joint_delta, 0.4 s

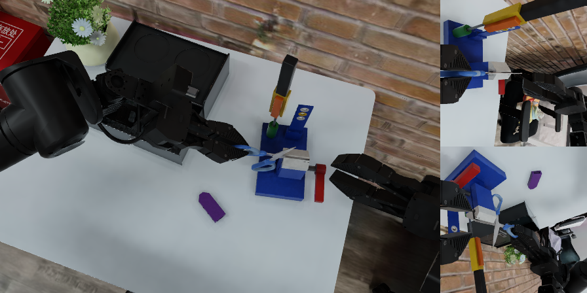R joints -26 -55 33 -88 13 -54 36, 439 -101 165, 21 91 -37, 35 28 89, 31. L joints -25 58 -28 -122 39 39 -44, 417 77 147, 20 -80 -56, -97 -24 0, 9. Camera 174 15 771, 35 14 -93, 38 -93 0

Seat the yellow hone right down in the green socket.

R405489552332138952686507 L500500500500500500500491
